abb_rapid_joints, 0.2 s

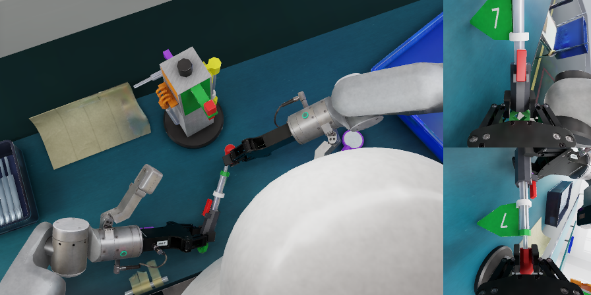R joints 82 56 -124 -113 -37 -18 -7, 295 -22 106, 5 86 -50, 4 50 87, 15. L joints -5 63 46 -111 -62 39 -43, 190 79 55, -19 -86 -48, -61 -28 74, 24. Camera 86 84 1034, 25 -10 -96, -37 -93 0
T_ROB_R: MoveAbsJ [81.6,56.2,-124.0,-112.6,-36.6,-18.3,-6.9], vmax, fine, tool0;
T_ROB_R: g_MoveTo 15.2;
T_ROB_L: MoveAbsJ [-4.8,63.3,45.7,-110.5,-61.9,39.2,-42.7], vmax, fine, tool0;
T_ROB_L: g_MoveTo 23.7;

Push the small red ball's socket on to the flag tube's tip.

T_ROB_R: MoveAbsJ [81.9,55.8,-124.1,-113.6,-34.6,-17.7,-4.6], vmax, fine, tool0;
T_ROB_R: g_MoveTo 0.0;
T_ROB_L: MoveAbsJ [-4.8,63.2,45.6,-110.4,-61.7,39.0,-42.6], vmax, fine, tool0;
T_ROB_L: g_MoveTo 0.0;
